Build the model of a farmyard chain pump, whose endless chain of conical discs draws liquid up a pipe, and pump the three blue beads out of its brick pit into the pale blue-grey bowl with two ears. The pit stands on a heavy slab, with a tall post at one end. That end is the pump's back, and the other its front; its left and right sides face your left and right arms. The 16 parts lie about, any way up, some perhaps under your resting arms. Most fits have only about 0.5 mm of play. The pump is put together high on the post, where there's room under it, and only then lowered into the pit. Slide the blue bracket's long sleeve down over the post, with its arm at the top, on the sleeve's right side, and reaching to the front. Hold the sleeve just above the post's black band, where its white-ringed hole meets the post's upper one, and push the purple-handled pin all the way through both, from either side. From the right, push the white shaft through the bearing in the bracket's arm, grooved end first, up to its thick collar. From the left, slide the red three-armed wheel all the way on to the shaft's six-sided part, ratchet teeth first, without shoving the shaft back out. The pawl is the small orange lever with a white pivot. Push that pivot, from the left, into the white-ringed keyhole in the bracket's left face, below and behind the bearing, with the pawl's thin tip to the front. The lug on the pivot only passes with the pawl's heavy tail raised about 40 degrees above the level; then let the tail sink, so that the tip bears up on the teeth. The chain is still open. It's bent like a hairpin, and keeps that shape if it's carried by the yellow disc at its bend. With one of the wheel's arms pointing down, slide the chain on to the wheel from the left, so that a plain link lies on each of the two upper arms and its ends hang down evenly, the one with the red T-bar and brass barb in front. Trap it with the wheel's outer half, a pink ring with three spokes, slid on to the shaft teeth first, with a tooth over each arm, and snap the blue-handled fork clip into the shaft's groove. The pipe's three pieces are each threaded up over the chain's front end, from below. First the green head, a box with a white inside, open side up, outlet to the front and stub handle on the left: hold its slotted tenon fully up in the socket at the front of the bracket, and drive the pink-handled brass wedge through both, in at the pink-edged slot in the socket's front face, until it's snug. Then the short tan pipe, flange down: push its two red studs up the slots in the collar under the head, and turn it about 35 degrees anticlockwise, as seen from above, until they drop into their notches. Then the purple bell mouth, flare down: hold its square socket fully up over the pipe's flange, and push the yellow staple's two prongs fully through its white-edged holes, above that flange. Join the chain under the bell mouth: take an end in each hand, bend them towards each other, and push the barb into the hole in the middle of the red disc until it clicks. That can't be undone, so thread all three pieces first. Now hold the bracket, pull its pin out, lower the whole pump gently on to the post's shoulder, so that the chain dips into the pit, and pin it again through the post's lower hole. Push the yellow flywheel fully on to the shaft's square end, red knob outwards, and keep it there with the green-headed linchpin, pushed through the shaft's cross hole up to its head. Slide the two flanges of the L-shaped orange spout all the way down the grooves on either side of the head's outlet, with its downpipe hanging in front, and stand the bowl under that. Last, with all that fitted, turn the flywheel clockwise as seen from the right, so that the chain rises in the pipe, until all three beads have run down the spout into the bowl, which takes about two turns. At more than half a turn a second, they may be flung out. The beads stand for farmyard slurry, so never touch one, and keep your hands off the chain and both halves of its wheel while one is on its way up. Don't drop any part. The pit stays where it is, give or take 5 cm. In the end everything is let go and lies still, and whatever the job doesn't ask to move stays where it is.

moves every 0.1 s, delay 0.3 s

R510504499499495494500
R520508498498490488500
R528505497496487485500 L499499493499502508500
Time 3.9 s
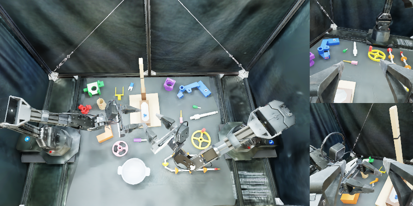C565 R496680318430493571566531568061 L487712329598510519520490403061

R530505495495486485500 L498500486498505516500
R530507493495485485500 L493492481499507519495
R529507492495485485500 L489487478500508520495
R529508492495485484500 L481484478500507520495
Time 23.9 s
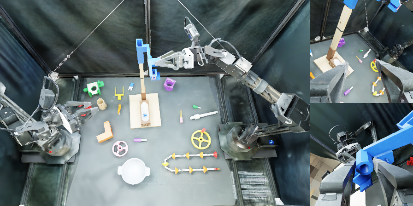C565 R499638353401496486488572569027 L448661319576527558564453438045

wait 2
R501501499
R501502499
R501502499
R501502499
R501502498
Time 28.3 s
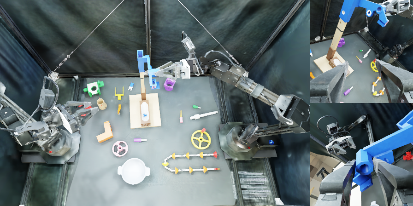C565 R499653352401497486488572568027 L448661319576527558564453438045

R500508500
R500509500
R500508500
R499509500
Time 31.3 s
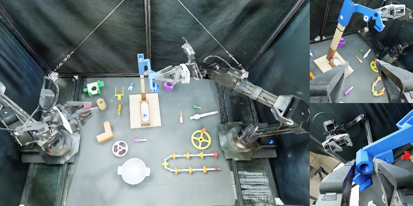C565 R499659352401495487487571569027 L448661319576527558564453438045

R497519501499499497500
R497522502499499497500
R497526501499499496500
R497526502499499496500
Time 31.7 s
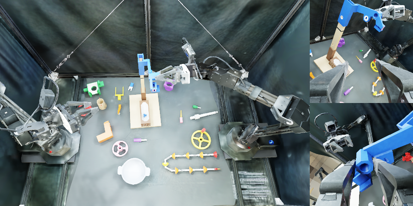C565 R499659352401493487486571569027 L448661319576527558564453438045

R496526502499499495500
R496526502499499494500
R497525502499500494500
R497525502499500494500
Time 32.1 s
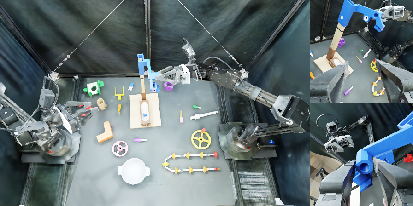C565 R499659352401491486484571569027 L448661319576527558564453438045

R497525502499499494500
R496525502499499494500
R496525501499499494500
R497524501499499494500
R497524502499500494500
R496525501499499494500
R497526502499499494500
R496528501499499494500
R497528501499500494500
R497530502499500494500
R496531502499499494500
R497532502499499494500
R496533502499499493500
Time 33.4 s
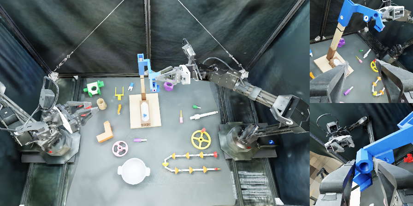C565 R500659352401490486483571569027 L448661319576527558564453438045

R496534502499500493500
R496535503499500493500
R496536503499500492500
R496538504499500492500
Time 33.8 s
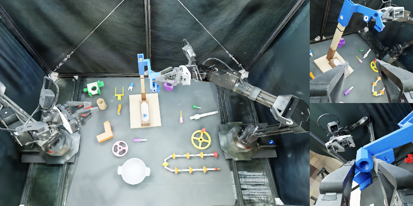C565 R500659351402489486483571569027 L448661319576527558564453438045

R496538503499500492500
R496539504499500492500
R496539505499500491500
R496541504499500491500
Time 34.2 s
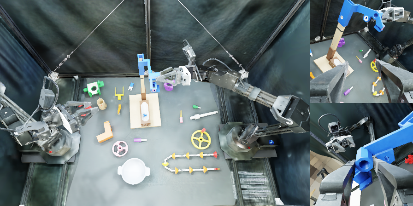C565 R500659351402488486482570569027 L448661319576527558564453438045

R495541504498500491500
R496535505498500493500
R498519507499501497500
R498516507499501498500
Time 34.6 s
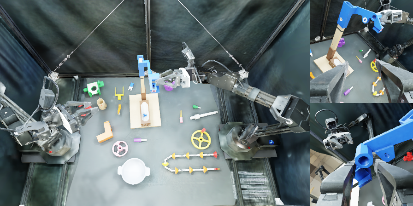C565 R499665350401492485484570569026 L448661319576527558564453438045

R499513507
R499511507498501498500
R499510507498502498500
R499510507498502498500
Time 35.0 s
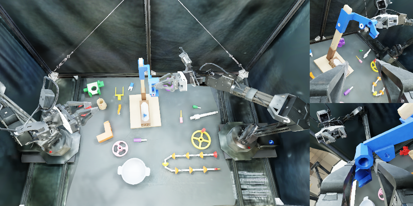C565 R499670350401495484485570569025 L448661319576527558564453438045

R499509507498502498500
R499509507498501498500
R499509508498502498500
R499509507498501498500
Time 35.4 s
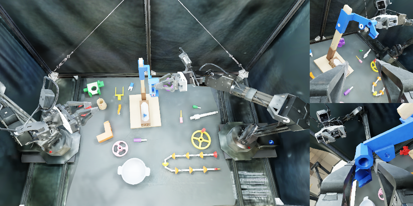C565 R499671350401495484485571569025 L448661319576527558564453438045

R499509508498502498500
R499509507498501498500
R499509507498501498500
R499509507
R499509507498502498500 L505515499500505506500
R499509507498502498500 L509529498500510511500
R499509507 L508528499500508510500
R499509507 L508530499500508511500
R499508507 L510535497500511513500
R499508507 L508529499499509511500
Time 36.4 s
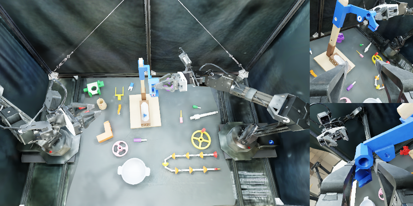C565 R499671350401495484485571569025 L450667318578533553562459434045

R499509507 L509530499499509511500
R499509507 L510535497499511513500
R499508507 L509529497499508510500
R499509507 L509531498498508511495
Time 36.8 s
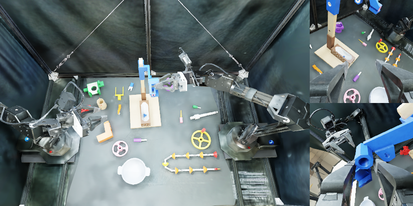C565 R499671350401495484485571569025 L452677318578544544559468426045

R499509507 L511535495499511513495
R499509507 L509529499499508510500
R499509507498502498500 L509529498498508510500
R499509507 L510534496498510513500
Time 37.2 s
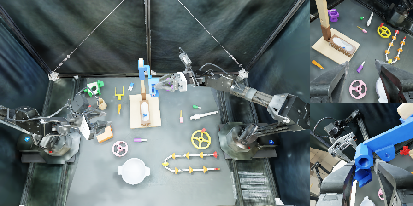C565 R499671350401495484485571569025 L455688317576556534554477419042

R499509507 L508528497498508510500
R499509507499501498500 L508529497498508510500
R499508506 L510533496498510512500
R499508507 L509527498498507510500
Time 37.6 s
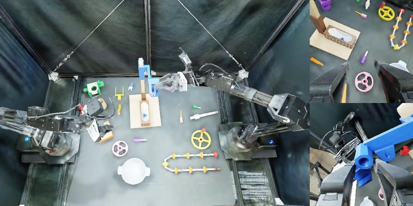C565 R499671350401495484485571569025 L458698316571565527547485413041

R499509507498501498500 L509528498498507510500
R499509507498501498500 L511531495498510512500
R499508507 L510524497498508509500
R499509507499502498500 L512523497498507508495
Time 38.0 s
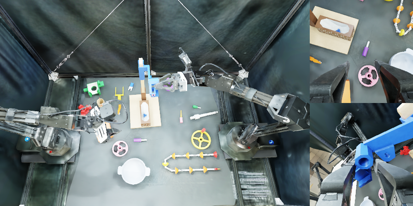C565 R499671350401495484485571569025 L461710316562577518538492408041

R499508506 L514526496498509510495
R499508507 L512520497498507508500
R500508507 L513521498498507508500
R499508507 L514526497498509510500
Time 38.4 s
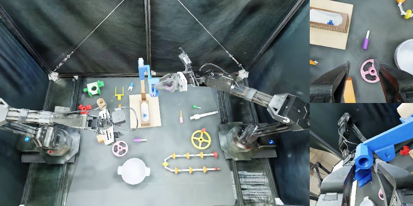C565 R499671350401495484485571569025 L463722315551586511526497404038

R499509507499501498500 L512520497498507508500
R500508507 L511520498498506508500
R499509507498501498500 L512520498499507508500
R499509507498502498500 L513519498499507508500
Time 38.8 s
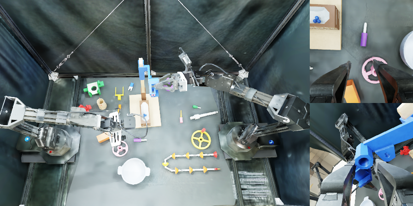C565 R499671350401495484485571569025 L466731315540591506516499401036

R500507506 L510510498498503504500
R500508506 L509506499498501501500
R499508506 L509506500
R499508507 L509505500499499499500
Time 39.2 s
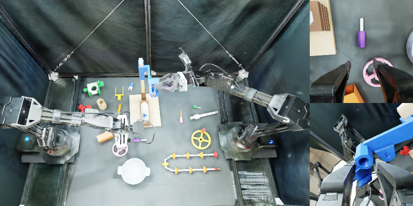C565 R499671350401495484485571569025 L469741315527596502504501400036

R499508507 L508504500
R499508507 L508502499499499498500
R500508507 L508501499
R500507507 L508500499499500498500
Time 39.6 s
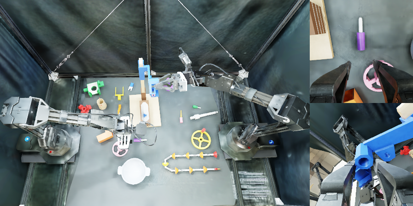C565 R499671350401495484485571569025 L470746315524597501503500400036

R499507506 L508500499
R499508506 L507499499
R499508506 L507495499498499497500
R499508507 L506493499498499497500
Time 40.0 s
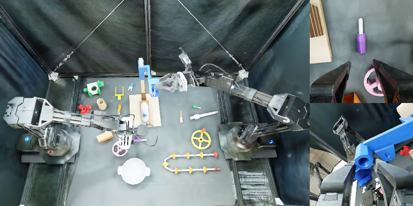C565 R499671350401495484485571569025 L471749315523597501502501400036

R500508507 L505493500498499497500
R500507507 L505493500499498497500
R499508507 L505492500499498497500
R499508506 L505492500
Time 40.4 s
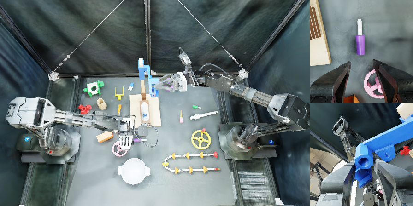C565 R499671350401495484485571569025 L471750314522597500501500400036

R500507507 L504493500
R499508506 L503494500
R499508507 L502496500
R499508507 L501498500
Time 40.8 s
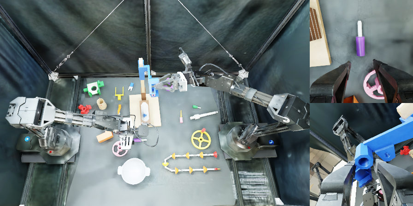C565 R499671350401495484485571569025 L472750314523597500502499400036

R499507506
R500507507
R499508506
R499508507
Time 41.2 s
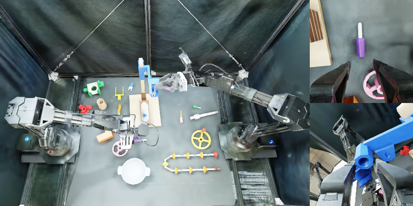C565 R499671350401495484485571569025 L472749314525597500502499400036

R499508506 L502509500
R500507507 L504516501
R499508507 L504520501
R499508506 L500519500
R499507506 L500518500
R500507507 L499518500
